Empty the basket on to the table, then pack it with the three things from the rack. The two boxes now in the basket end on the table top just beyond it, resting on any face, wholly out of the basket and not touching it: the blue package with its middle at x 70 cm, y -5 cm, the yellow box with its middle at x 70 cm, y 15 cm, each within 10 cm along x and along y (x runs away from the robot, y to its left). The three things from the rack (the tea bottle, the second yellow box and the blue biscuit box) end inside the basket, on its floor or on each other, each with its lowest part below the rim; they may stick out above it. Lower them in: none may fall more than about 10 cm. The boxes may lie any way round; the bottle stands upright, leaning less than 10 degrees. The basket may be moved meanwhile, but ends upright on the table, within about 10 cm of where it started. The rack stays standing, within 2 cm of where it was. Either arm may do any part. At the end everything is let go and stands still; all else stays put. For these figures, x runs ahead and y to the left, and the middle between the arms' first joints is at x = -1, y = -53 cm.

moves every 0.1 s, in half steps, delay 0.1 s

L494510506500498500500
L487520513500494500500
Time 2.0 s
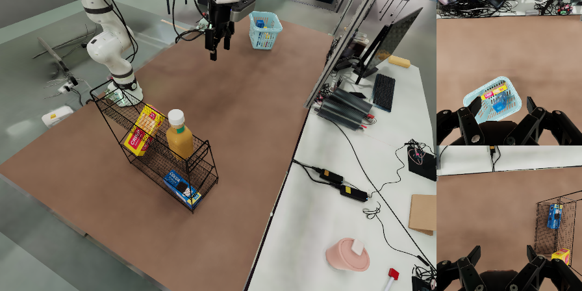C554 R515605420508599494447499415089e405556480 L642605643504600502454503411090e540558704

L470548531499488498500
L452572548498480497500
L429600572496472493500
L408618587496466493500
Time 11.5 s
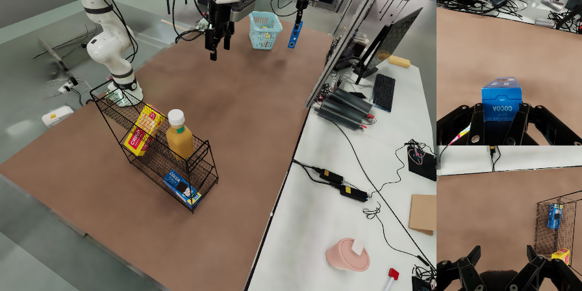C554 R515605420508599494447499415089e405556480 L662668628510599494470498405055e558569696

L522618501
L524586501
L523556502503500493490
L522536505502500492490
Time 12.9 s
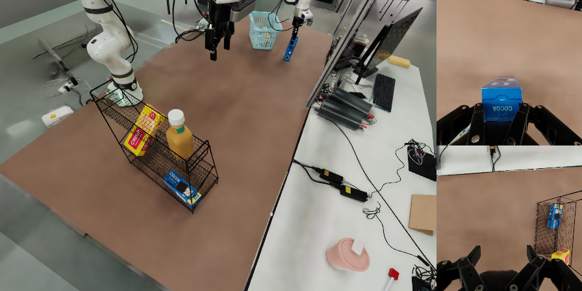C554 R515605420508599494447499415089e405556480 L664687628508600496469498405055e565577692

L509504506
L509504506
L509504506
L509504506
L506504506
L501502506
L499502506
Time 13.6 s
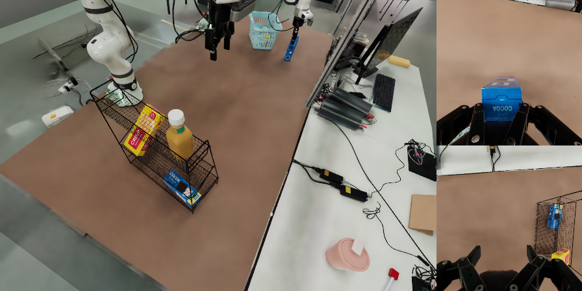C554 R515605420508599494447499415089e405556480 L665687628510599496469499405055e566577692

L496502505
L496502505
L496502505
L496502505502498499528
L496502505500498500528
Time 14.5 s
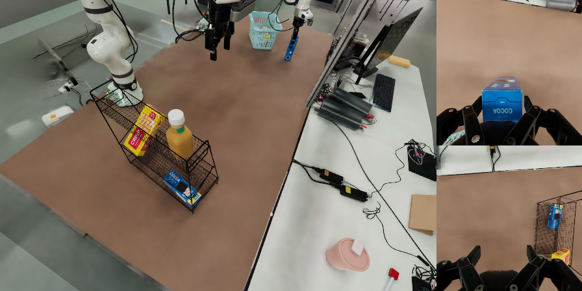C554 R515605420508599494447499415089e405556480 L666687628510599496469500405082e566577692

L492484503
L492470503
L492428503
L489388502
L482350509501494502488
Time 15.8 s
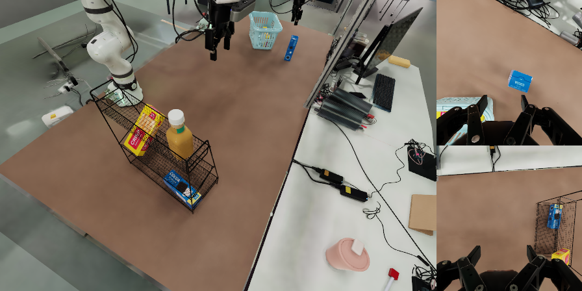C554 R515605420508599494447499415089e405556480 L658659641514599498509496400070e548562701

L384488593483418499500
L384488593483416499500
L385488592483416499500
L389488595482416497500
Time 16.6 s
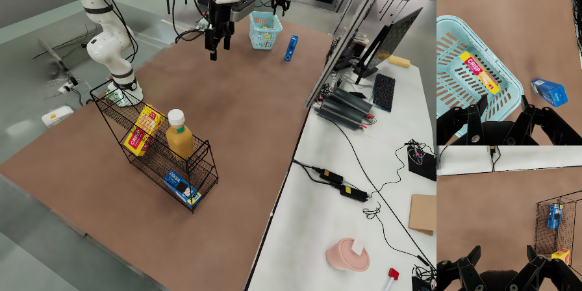C554 R515605420508599494447499415089e405556480 L634658668517598498579485440070e520553717

L398488594485416495500
L409508585487422494500
L421528577487430494500
L446566557490448495500
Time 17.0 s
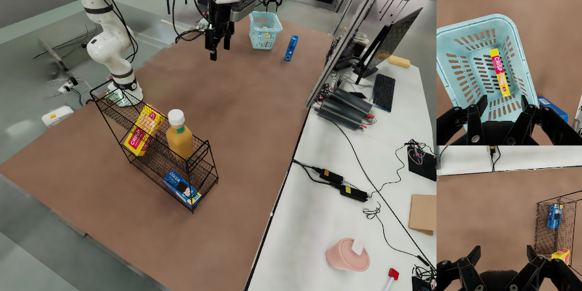C554 R515605420508599494447499415089e405556480 L621659682519598500596481481070e505553722

L468596539493462497500
L484592519494478499500
L495576508497486499500
L503544501498492501500
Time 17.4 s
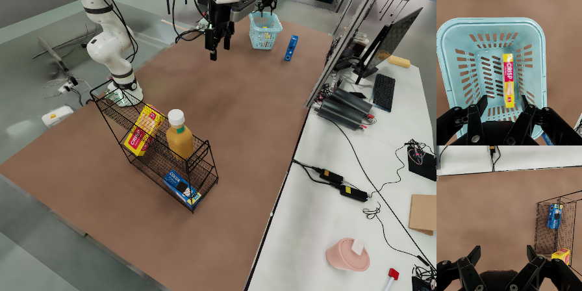C554 R515605420508599494447499415089e405556480 L618671687521598500598479495070e503554721

L503520498
L503506498
hold
L502496499
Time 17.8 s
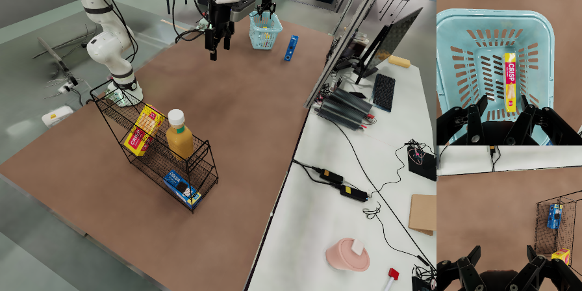C554 R515605420508599494447499415089e405556480 L618674687520598500598480496070e506553720

L502496499
L502496499
L502496499
L502496499
L502496499
L502496499
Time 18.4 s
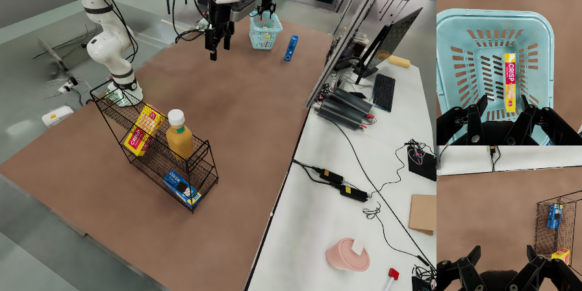C554 R515605420508599494447499415089e405556480 L618674687521598500598479497070e506553720

L501496497
L501496497
hold
hold
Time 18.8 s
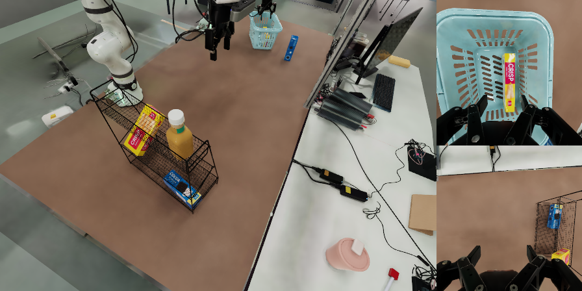C554 R515605420508599494447499415089e405556480 L618674687521598500598479498070e506553719

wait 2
L500512500
L504526500
L512562500
L519594500
L522624501
L524642501
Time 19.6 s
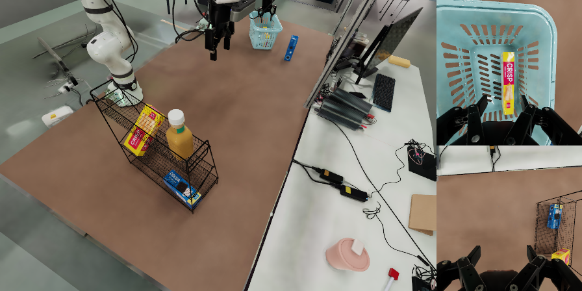C554 R515605420508599494447499415089e405556480 L620680687521598499598479499070e512553718

L525644503
L526640500
L524612497
L523586495
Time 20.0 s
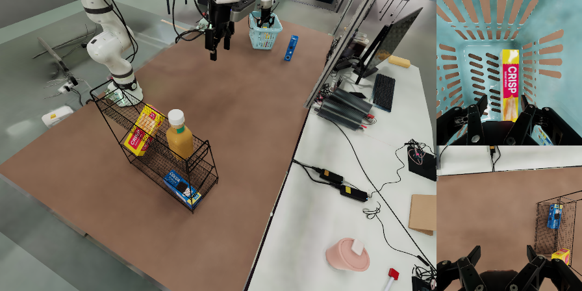C554 R515605420508599494447499415089e405556480 L623699688521598500598479499070e531555714

L518550496500502500460
L515524498502502499460
L508506502502502499460
L505498504502502499460
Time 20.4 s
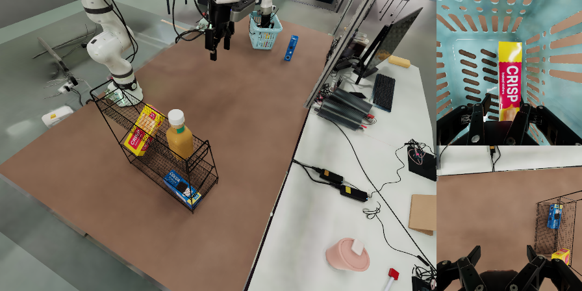C554 R515605420508599494447499415089e405556480 L625707686520598499598480499052e542557713

L501498506502502499460
L499498506502502499464
L497498507502502499471
L495496508502502499473
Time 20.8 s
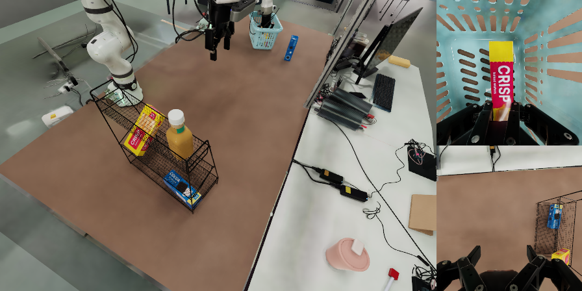C554 R515605420508599494447499415089e405556480 L625706686521598499598479499027e542558713

L494484506502502499473
L493472507502502499473
L490434506
L484398508
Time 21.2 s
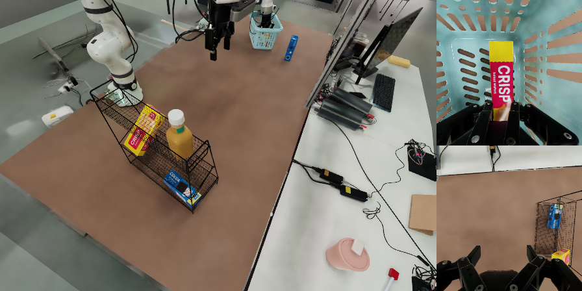C554 R515605420508599494447499415089e405556480 L626706686521598499598479500027e540557713

L475352509504504500490
L469318510504504500490
L464298506504506500490
L459292502502506499490
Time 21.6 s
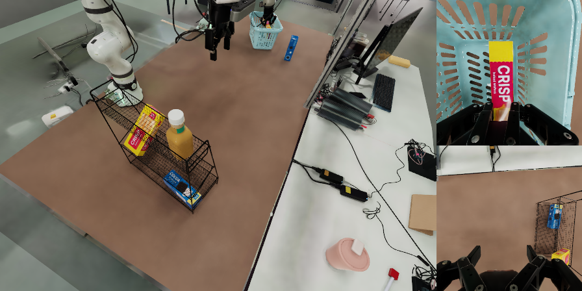C554 R515605420508599494447499415089e405556480 L626685687520598500598480501027e522554715

L461310501502506499490
L461332501500506500490
L468378501500506500490
L474416500499506503490
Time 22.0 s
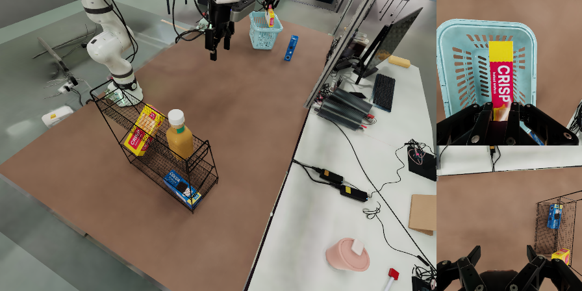C554 R515605420508599494447499415089e405556480 L623662687522598501598478501027e502554718

L481454500498506504490
L486480500498506504490
L490492499498506504490
L489494497499506506490
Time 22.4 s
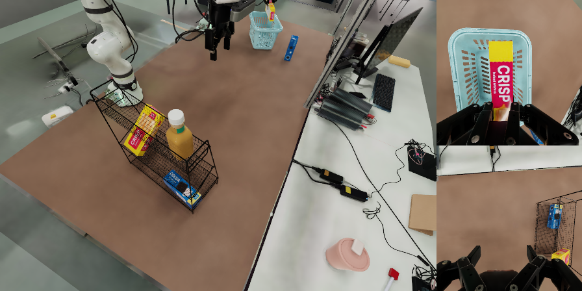C554 R515605420508599494447499415089e405556480 L621654688523597501597477501027e496555720

L489494497499506506490
L491494496499506503490
L492494495499506503490
L493494497499506503490
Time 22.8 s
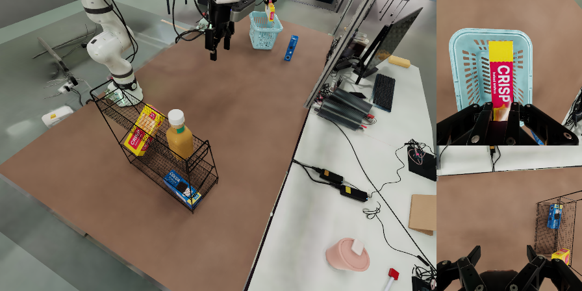C554 R515605420508599494447499415089e405556480 L621654688522598501598478501027e496555720

L493494497499506503490
L493494497499506503490
L493494497499506503490
L493492497499506503490
L494492499
L496494500
L496494500
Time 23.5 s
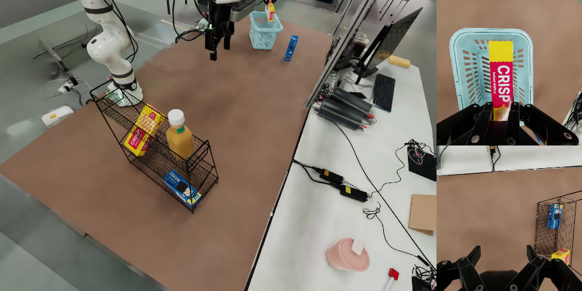C554 R515605420508599494447499415089e405556480 L620654687521598500598479499027e496555720

L496494500
L496494500
L496494500
L497494502
L498494501
L498496501
hold
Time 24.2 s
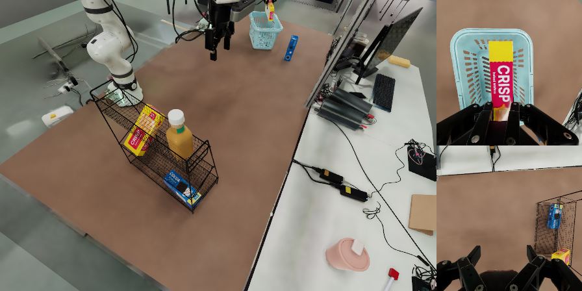C554 R515605420508599494447499415089e405556480 L620654687521598500598479498027e496555721

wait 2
L511498498500502500490
L521498496500504500490
L556500489500512500490
L589504480500516500490
L632510470501524502490
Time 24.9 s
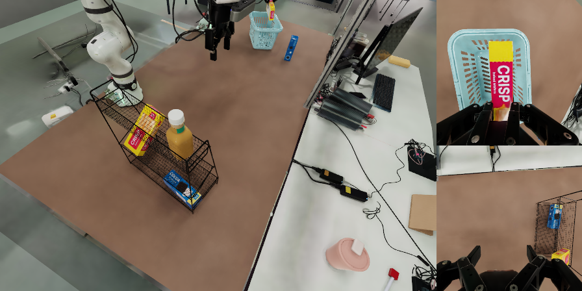C554 R515605420508599494447499415089e405556480 L622652687522598499598478495027e499554720

L667516462499528503490
L692520456499532503490
L704524454498532501490
L706526450498532501490
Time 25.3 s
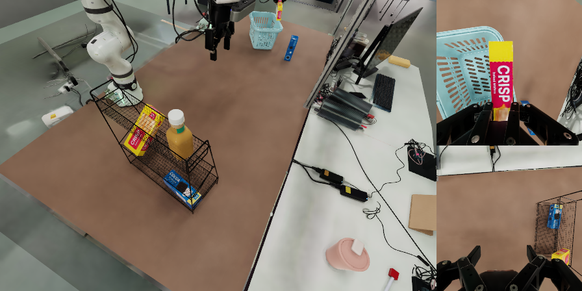C554 R515605420508599494447499415089e405556480 L644651683521598496596479480027e519554717

L705526448498532501490
L701530448499532503490
L694536453500532504490
L668566460501528506490
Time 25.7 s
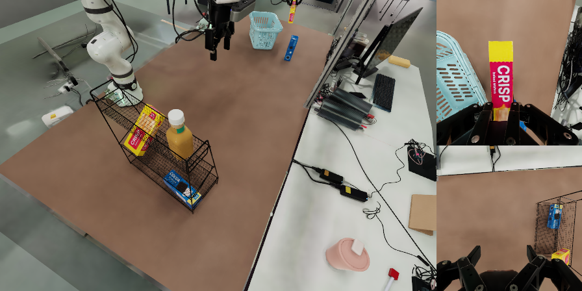C554 R515605420508599494447499415089e405556480 L670652677520598493591478464027e543559712

L644596467503522508490
L600642478503514512490
L567674487505508516490
L541694494506504517490
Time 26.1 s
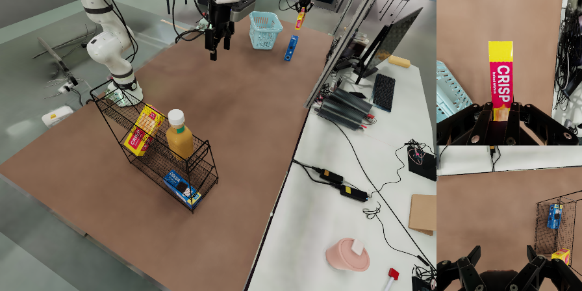C554 R515605420508599494447499415089e405556480 L684663673516598493588482456027e560568708

L528698497508502516490
L525684499507500512490
L526670500508500509490
L527636502505500504490
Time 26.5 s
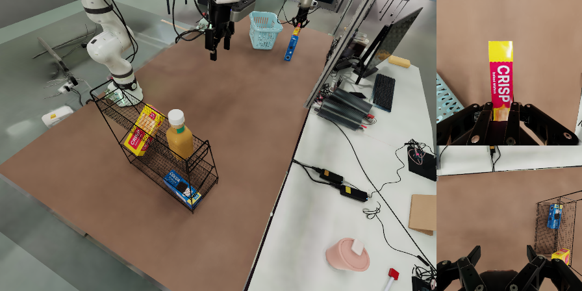C554 R515605420508599494447499415089e405556480 L684690672506600496588493454027e573579705

L528608504
L526578505
L523560507
L520542506
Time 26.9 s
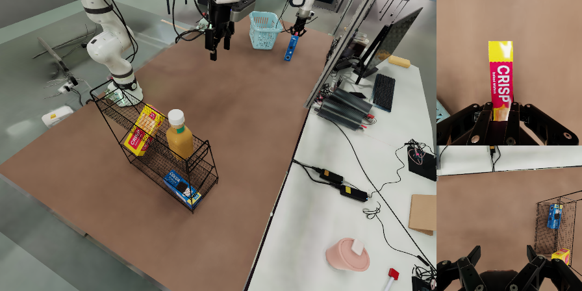C554 R515605420508599494447499415089e405556480 L686705672503600497589496454027e579587703

L518530506
L516524507
L513522506
L513524506
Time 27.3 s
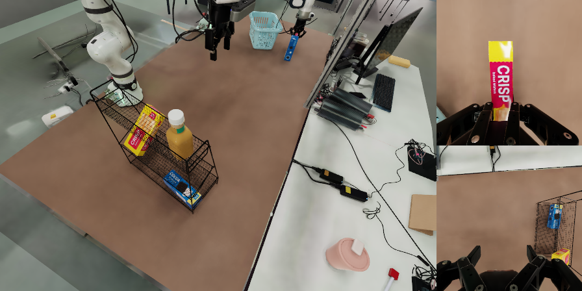C554 R515605420508599494447499415089e405556480 L686705671503600497589496454027e580588702

L511524507
L511524507
L511524507
L512524509
L512524509
L510522508
L509520506
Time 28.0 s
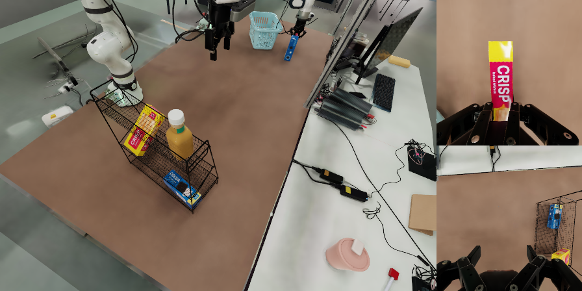C554 R515605420508599494447499415089e405556480 L687706672503600497589495454027e580588702

L509516504
L509516504
L508516505
L508516505
L509516506
L509516506
L509516506
L509516506
L508516505
L508514505
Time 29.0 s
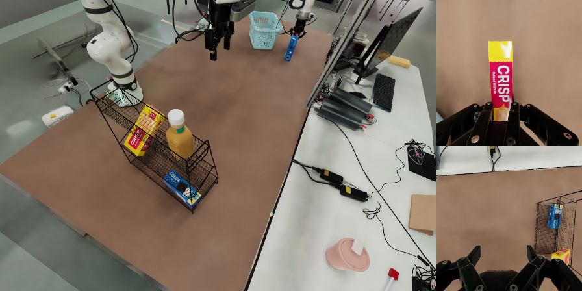C554 R515605420508599494447499415089e405556480 L687707672504600497589495454027e580589702

L504510502
L504506502
L504504502
L504504502
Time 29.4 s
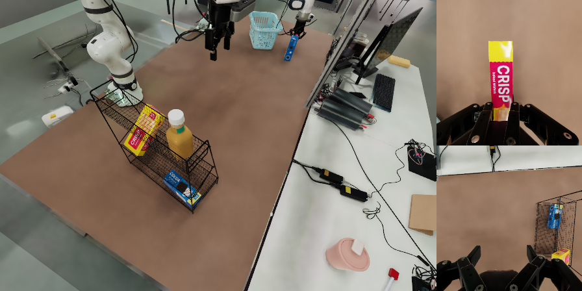C554 R515605420508599494447499415089e405556480 L687708672504600497588495454027e581589702

L504502502502498499532
L504502502502498499532
L503502501502498499532
L500502500500498500523
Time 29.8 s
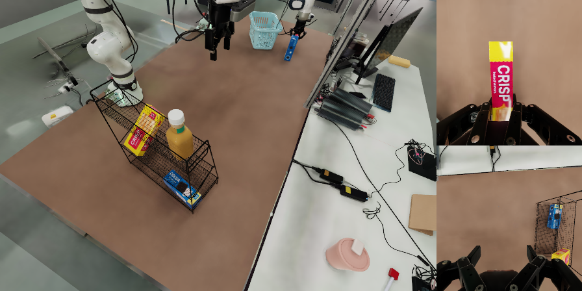C554 R515605420508599494447499415089e405556480 L688708672505600497588495453040e581589702

L498504501501498502513
L497504502
L496492500
L494480501
